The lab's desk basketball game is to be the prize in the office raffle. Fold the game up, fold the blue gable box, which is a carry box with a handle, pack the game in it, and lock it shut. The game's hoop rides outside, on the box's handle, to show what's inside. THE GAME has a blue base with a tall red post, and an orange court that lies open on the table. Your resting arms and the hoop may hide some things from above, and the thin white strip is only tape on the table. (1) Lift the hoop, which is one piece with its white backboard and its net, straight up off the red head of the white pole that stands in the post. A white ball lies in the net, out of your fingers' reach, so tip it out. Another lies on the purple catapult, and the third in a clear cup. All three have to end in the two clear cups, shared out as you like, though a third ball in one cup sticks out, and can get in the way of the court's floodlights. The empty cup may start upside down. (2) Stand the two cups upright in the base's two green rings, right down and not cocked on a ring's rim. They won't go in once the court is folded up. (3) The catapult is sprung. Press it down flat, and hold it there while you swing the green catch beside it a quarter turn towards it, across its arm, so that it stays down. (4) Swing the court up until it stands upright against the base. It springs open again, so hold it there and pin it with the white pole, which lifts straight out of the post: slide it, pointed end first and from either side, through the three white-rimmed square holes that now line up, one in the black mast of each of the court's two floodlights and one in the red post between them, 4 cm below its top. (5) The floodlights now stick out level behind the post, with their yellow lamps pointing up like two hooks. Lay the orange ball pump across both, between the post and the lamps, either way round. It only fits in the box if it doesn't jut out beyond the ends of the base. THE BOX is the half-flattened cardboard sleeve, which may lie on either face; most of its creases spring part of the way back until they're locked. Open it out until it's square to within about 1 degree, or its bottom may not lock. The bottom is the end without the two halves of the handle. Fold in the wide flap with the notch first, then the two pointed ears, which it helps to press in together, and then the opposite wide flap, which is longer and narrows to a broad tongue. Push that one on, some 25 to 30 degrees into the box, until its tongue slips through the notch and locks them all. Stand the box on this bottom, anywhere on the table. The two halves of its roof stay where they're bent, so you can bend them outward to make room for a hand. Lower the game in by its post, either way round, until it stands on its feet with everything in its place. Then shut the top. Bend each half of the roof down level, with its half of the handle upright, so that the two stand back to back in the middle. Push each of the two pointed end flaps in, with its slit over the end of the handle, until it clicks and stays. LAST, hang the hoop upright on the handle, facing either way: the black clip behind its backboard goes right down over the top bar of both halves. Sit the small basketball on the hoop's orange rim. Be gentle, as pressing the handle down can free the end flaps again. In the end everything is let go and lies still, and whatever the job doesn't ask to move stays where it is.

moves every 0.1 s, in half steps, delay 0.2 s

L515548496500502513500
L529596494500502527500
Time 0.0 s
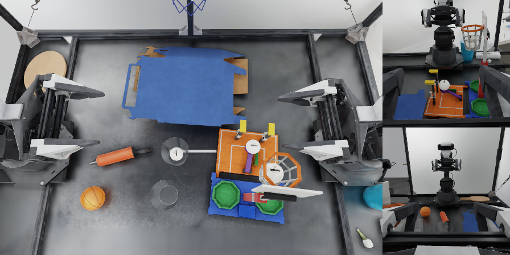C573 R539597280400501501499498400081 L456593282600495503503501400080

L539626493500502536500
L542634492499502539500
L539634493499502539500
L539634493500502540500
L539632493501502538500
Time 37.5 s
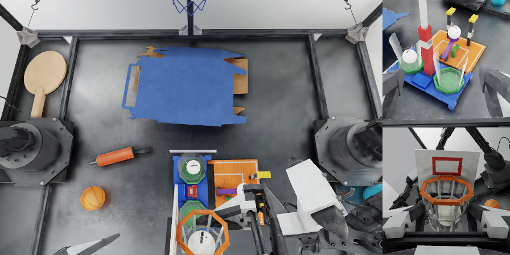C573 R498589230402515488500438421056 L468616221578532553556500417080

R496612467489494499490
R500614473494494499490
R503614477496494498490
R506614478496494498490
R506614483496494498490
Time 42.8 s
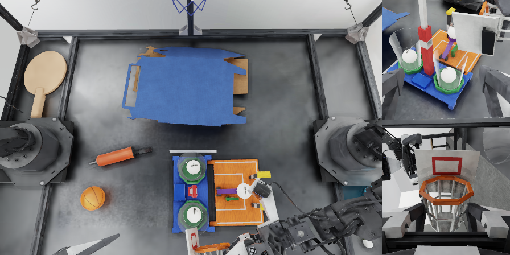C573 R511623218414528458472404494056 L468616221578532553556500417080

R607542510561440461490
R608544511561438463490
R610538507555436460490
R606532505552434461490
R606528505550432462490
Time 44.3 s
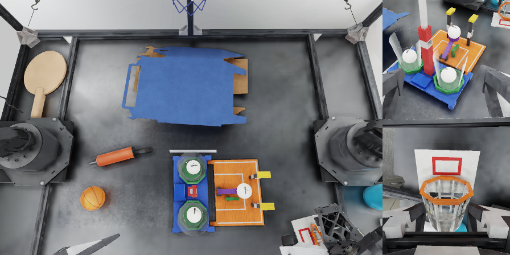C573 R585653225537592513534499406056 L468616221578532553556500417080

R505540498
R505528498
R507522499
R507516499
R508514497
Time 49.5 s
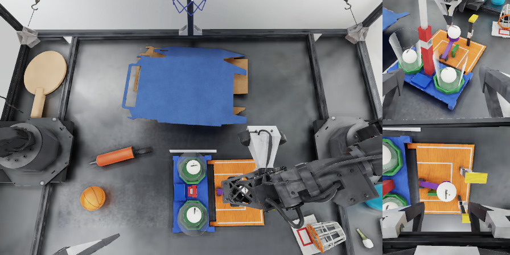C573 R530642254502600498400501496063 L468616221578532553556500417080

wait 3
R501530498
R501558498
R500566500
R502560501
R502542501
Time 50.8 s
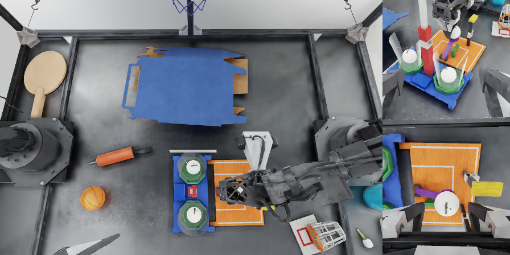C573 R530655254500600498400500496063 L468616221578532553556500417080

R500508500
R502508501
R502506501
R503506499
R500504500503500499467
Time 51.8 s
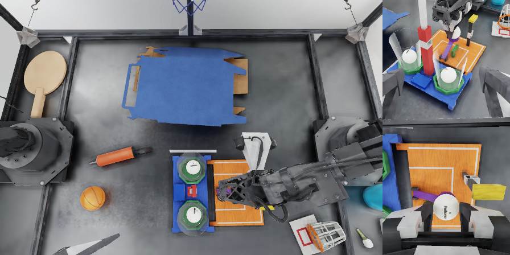C573 R530656254501600498400501497037 L468616221578532553556500417080

R501500498500500500504
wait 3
R500458500
R500418500
R512400503
R524404505
R555400516
R582388524
R587388536
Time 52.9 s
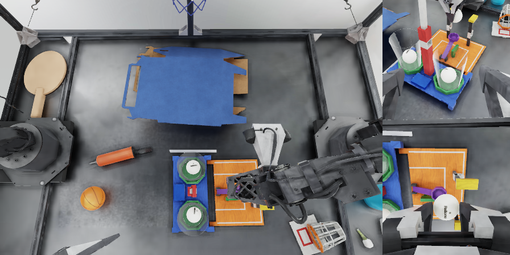C573 R536640256502600499400502497037 L468616221578532553556500417080

R577394542
R544426542
R511448537
R471466532
R447474534
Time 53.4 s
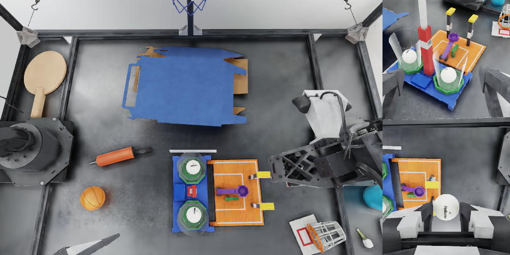C573 R550621264502600499400502496037 L468616221578532553556500417080

R403496535
R368514533
R349532522
R345540511
R348550497
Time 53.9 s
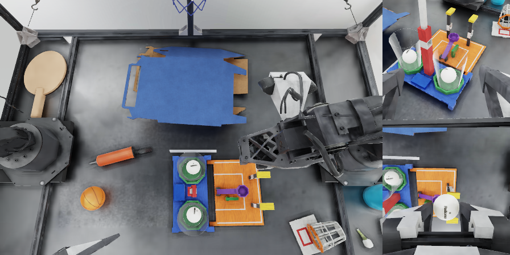C573 R530622271503600498400503496037 L468616221578532553556500417080

R350554489
R364548487
R379540487499500506500
R423518493499500506500
R462498499
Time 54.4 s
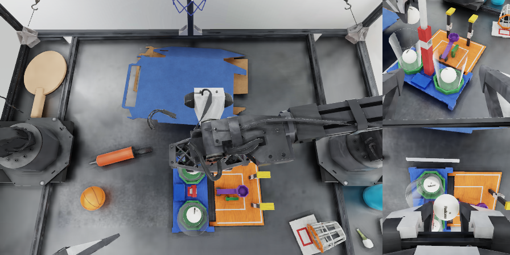C573 R499637269504600498400504497037 L468616221578532553556500417080

R484484501499500506500
R488482501499500506500
R490482502
R492486503
R497490501
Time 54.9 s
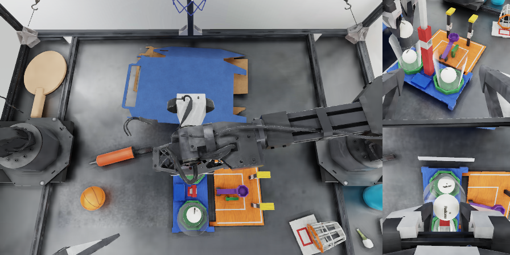C573 R496638269502600498400502497037 L468616221578532553556500417080

R499490502
R500494500
R500494500
R500494500
R500494500
R500494500
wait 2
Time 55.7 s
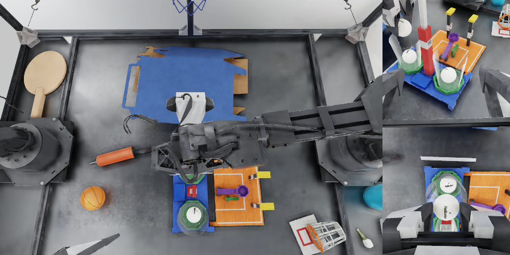C573 R496637269501600498400501496037 L468616221578532553556500417080

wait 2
R499516502
R499532502
R503540504
R505540503
R505534503
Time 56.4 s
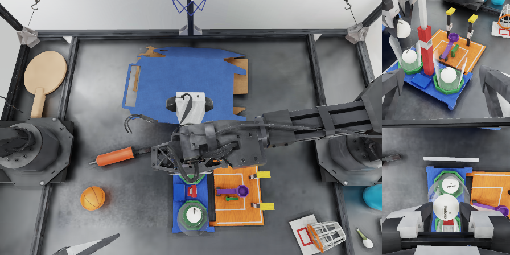C573 R495639269499600498400499497037 L468616221578532553556500417080

R508532502
R508530502501500494500
R508530502501500494500
R508528502501500494500
R507526499501498494500
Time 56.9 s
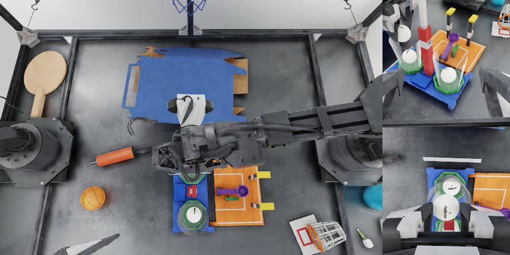C573 R495640269498600498400498497037 L468616221578532553556500417080

R509526500502498492514
R507524499501500494508
R509524500502500492500
R507524499501500494500
R506520501
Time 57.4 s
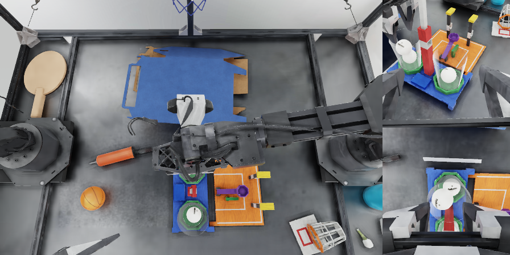C573 R495641269499600498400499496045 L468616221578532553556500417080

R504512500
R502506501
hold
hold
hold
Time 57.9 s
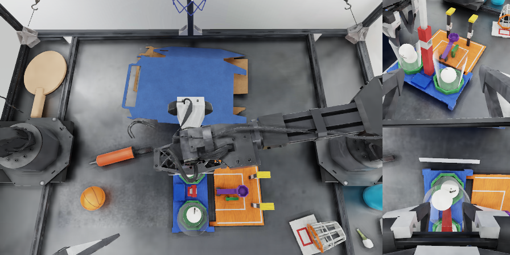C573 R496643269501600498400501496045 L468616221578532553556500417080

hold
R500474500
R502448501
R497428501502500501514
R495418502502500505514
R495426511504500506508
R496434518508498506500
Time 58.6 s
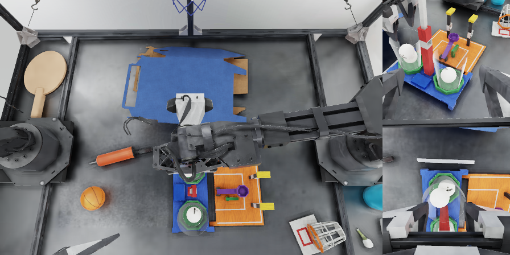C573 R497638270504600499400504496057 L468616221578532553556500417080

R499440544522492506491
R503444566531488504491
R508448562534486508486
R513454551536486509491
R524460536537482511487 L501492476493526492488
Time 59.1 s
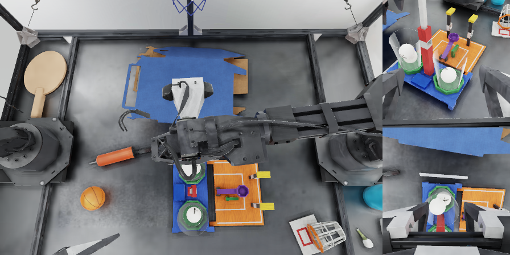C573 R497630279504599516401506491046 L468616221578532553556500417080

R532468520539476510491 L500486451486550484488
R539468506538472514486 L500482436478568480493
R544472501537470516490 L501482434478574480500
R554474495538466519488 L508486453484560488488
R559478489537464520493 L509492469488544492487
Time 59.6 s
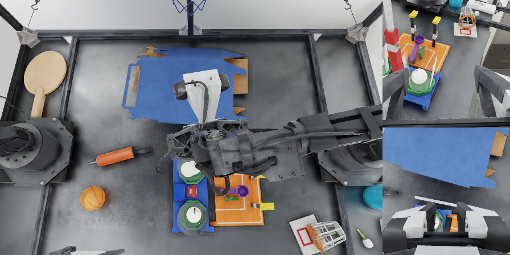C573 R505625285493590542403504476024 L468613213594527519524485404069

R566482479536458522491 L521494479486544497489
R570488472535456524494 L532492480480550499495
R570494465531452524493 L537490485483546503489
R569500460529450523500 L536492491489538504490
R564508456524448523491 L532498493493530505482
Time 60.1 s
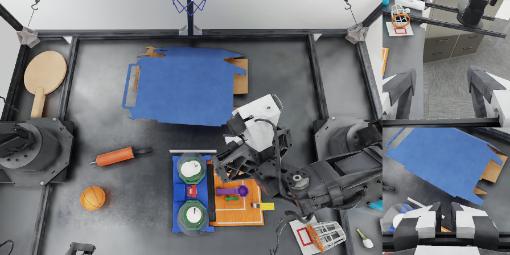C573 R520622281465574558414499449009 L472610207595524480488470406050

R561516452523448520494 L531498495496526507487
R563532440523440522500 L549498500500528513490
R567544426523432522500 L567492504499532520500
R566566406520428519500 L576488513505528522488
R563582395519428516500 L576496517511522523490
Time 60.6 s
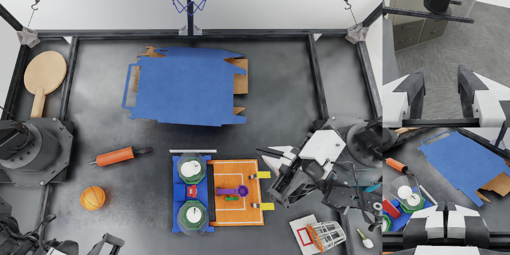C573 R537628267428554543447497415000 L482608207584532455467464413028

R550578407515442510500 L560502509508520520483
R528550447512466503500 L542504505509508518488
R519542460510476503500 L543506508514506518494
R508540475507482504500 L558514517528506520490
R504540478508482502500 L574522532539506526491
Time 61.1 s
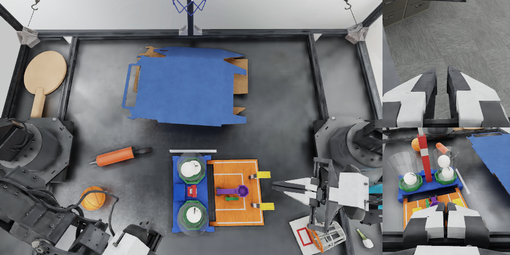C573 R546639253414547521476499403000 L492608209573544448463462415009

R486552493507480499500 L588540548548498535500
R470564503504476500500 L593552557556492541500
R459562511505478498500 L586570560560482541500
R455552509507480499500 L578578563562474537500
R465538503505484498500 L568594565560468532500
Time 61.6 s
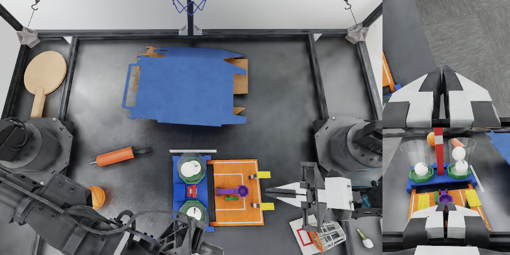C573 R542649251411546508491500400000 L509618217556578473472487405000

R476530504505488498500 L562604564557464528500
R487522500505492498500 L552608561551462523500
R491518500503494499500 L544608555545464518500
R491514500 L540596551539468512500
R492512503502498501500 L538588545533470510500
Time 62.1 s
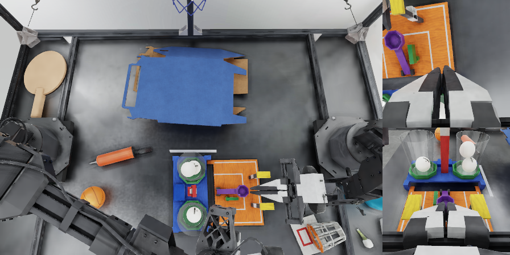C573 R536655251411546500501502400000 L522643231537590523498525403000

R496508505 L523548529520480505500
R496506503 L512512512507490499500
R498504504 L508488502
R498504504 L506484501
R498504504 L505486498
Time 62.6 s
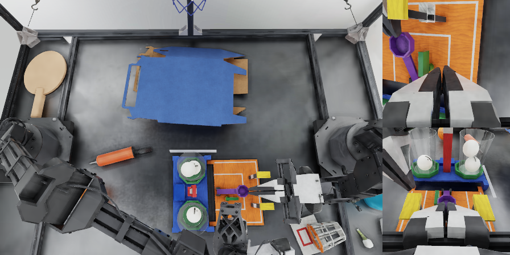C573 R535656251411546499502503400000 L526656236528587541508540409000

R499504502 L505486498
L504488500
L503490499
L502492501
L500494500
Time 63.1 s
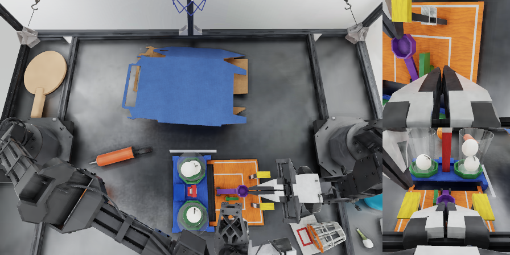C573 R535656251411546500501503400000 L527655236529587540509539409000

L500494500
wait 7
R500524500512492499500 L501522507
R498548499524486501500 L500550513
R497556501529486501500 L502554514
R499552502527488500500 L503544517
R499540502520490501500 L501532516
R497528501515492501500 L500530513
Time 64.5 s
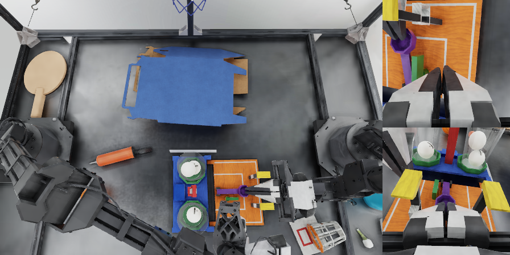C573 R535666251411546500509519402000 L527661237531587540509539408000

R499520502511494501500 L497526510
R500514500509496500500 L497526510
R501510503507496499500 L497522510
R501512503505498498500 L498518508
R504512502 L498516508
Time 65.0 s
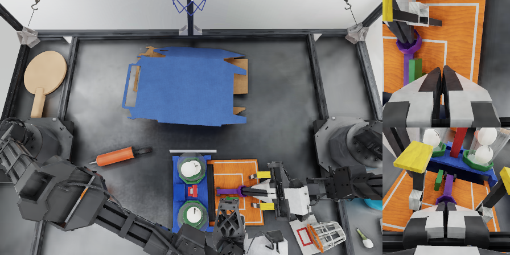C573 R535669251410544500512524404000 L528664237531587539509539408000

R504510502 L498514508
R504510502 L499514520
R504510502 L498514530
R505510503 L499512538
R505510504 L502500537
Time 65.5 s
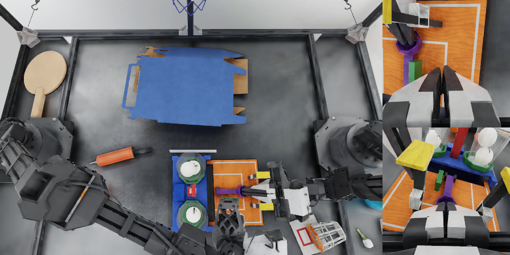C573 R534669251410543500512525404000 L527666239530587540509539408000

R505510504 L505494536
R505510504 L504494533
R505510503 L500494531
R505510503 L498494532
R505510503 L492494534
